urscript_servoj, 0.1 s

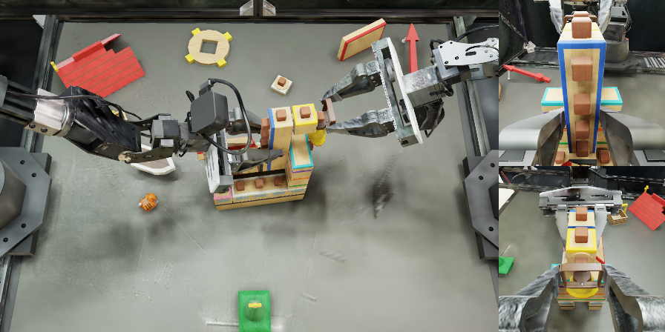R joints -26 -26 50 68 30 94, 68 -102 230, -13 86 -50, 99 15 1, 39. L joints 4 6 44 -6 -35 6, 56 -24 162, 14 -96 -25, -99 -14 -1, 31. Camera -267 12 839, 38 0 -92, 1 -100 0
servoj([-0.4486, -0.4547, 0.8664, 1.1950, 0.5319, 1.6464]) # right
rq_move(74) # right
servoj([0.0648, 0.1002, 0.7684, -0.0991, -0.6060, 0.1038]) # left
rq_move(110) # left

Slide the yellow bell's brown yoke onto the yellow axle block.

servoj([-0.4362, -0.4442, 0.8596, 1.2036, 0.5199, 1.6480]) # right
rq_move(255) # right
rq_move(255) # left
